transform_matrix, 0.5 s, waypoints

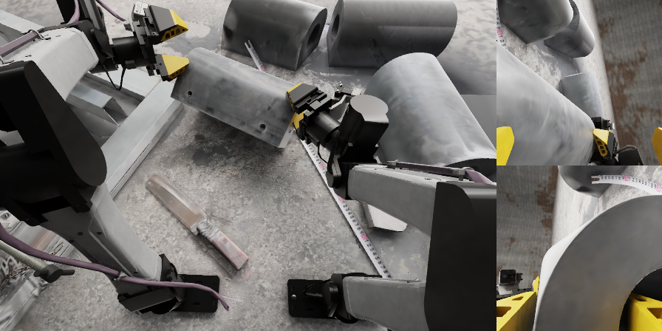R 408 -83 162, 82 54 -19, -6 -25 -97, 57. L 494 172 239, 44 -88 -17, -17 -27 95, 94. Camera 57 4 559, 42 3 -91, 4 -100 -2
right matrix: 0.567 -0.057 0.822 0.408 -0.804 -0.254 0.537 -0.083 0.178 -0.966 -0.190 0.162; gripper: 0.057
left matrix: 0.883 -0.167 0.439 0.494 0.389 -0.266 -0.882 0.172 0.264 0.949 -0.170 0.239; gripper: 0.094

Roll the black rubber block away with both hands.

right matrix: 0.597 -0.142 0.790 0.417 -0.798 -0.201 0.568 -0.092 0.078 -0.969 -0.233 0.160; gripper: 0.046
left matrix: 0.834 -0.170 0.525 0.535 0.482 -0.240 -0.843 0.201 0.269 0.956 -0.118 0.232
